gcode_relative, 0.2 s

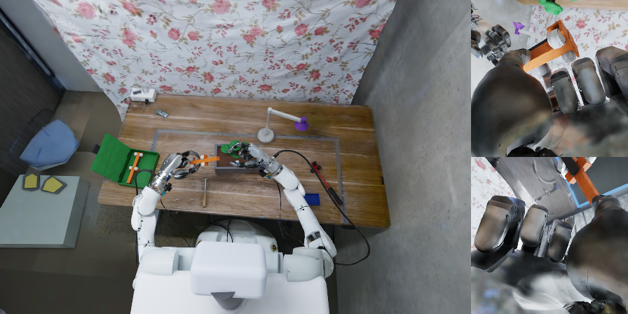R 450 23 342, -35 90 26, -89 -23 -39, 35, tips 30 -137 246, 29 -183 246, 29 -143 144, 51 -139 138, 63 -149 117. L 448 163 296, 27 -86 -44, 95 17 26, 14, tips -39 157 226, -39 181 226, -14 157 133, 6 159 130, 24 168 117. Camera -83 -30 1392, 45 3 -89, 4 -100 -1

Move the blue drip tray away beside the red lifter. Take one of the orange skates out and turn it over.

T1 G91 G1 X-2.6 Y9.3 Z3.5 A0.3 B0.1 C0.3 S33.7
T2 G91 G1 X0.0 Y0.0 Z0.0 A0.0 B0.0 C0.0 S0.0
